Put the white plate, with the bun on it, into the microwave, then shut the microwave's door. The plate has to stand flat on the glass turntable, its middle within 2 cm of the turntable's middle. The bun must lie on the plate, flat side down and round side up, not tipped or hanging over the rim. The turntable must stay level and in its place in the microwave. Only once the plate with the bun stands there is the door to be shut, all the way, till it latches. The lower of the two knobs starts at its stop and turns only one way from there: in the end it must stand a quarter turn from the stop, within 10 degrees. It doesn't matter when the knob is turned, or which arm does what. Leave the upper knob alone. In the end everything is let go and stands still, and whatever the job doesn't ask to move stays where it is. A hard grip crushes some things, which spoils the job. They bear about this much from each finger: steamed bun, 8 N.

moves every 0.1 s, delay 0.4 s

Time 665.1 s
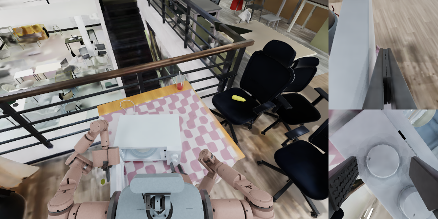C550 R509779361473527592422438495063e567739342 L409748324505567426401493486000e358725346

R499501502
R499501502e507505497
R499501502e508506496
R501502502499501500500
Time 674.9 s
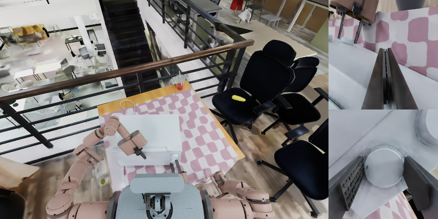C550 R507780366477487596563423504047e585764313 L460749360544586474415531458000e371715355

hold
hold
R500500500500500500516 L500500501500500500490
R500500500500500500516
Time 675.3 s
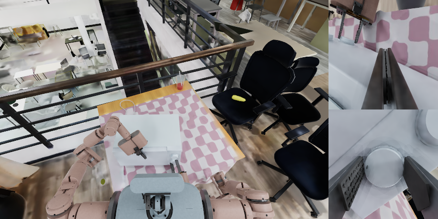C550 R507780366477487596563423504047e585764312 L461749360544586474415531459000e371714356

R501500500501500500506
hold
hold
hold
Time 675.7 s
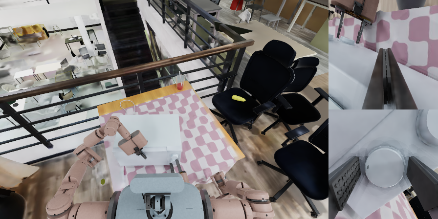C550 R507780366477487596564423505060e585764312 L461749360544586475415531459000e371714356

R500500495 L500496498
R500500491 L500493496
R500500492 L500493496
R500499493 L500494497
R499499492 L500493497
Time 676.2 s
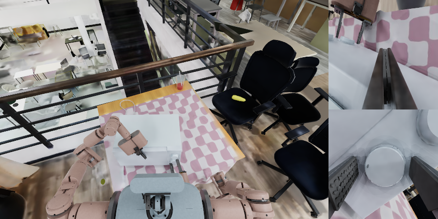C550 R508780365477486596564423504063e585764312 L461749360544586475415531459000e371714356

R499499492 L500493497
R500499494 L500495497
R500496493 L499492497
R500493491 L499488496
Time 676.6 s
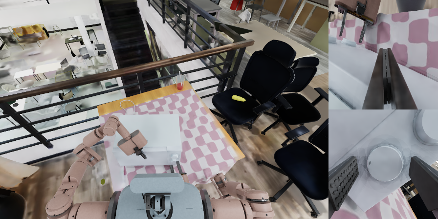C550 R508780363477486596563422504063e585765310 L461747359544586475415531459000e371713356

R500490492 L500487497e505498502
R500488494 L500487497e506499502
R500492497 L501492498
R500497500 L501498500
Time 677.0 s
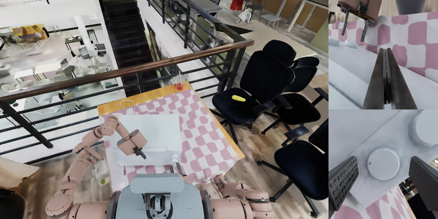C550 R508779359477486596563422504063e585766309 L461743357544586475415531458000e372711357

hold
hold
hold
hold
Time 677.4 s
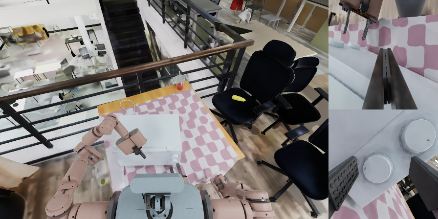C550 R508775357477487596563423504063e585766309 L461739356544586475415532459000e373710357

hold
hold
hold
hold
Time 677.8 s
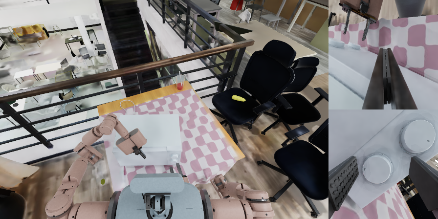C550 R508775357477487596563423504063e585766309 L461739356544586475415532459000e373710357

hold
hold
hold
hold
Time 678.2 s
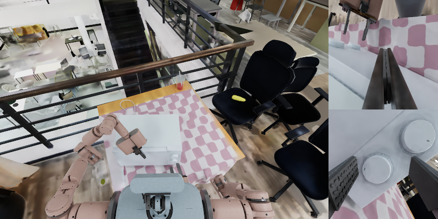C550 R508775357477486596563423504063e585766309 L461739356544586475415532459000e373710357

hold
hold
hold
hold
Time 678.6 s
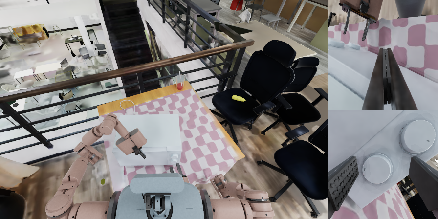C550 R508775357477486596563423504063e585766309 L461739356544586475415532459000e373710357

done
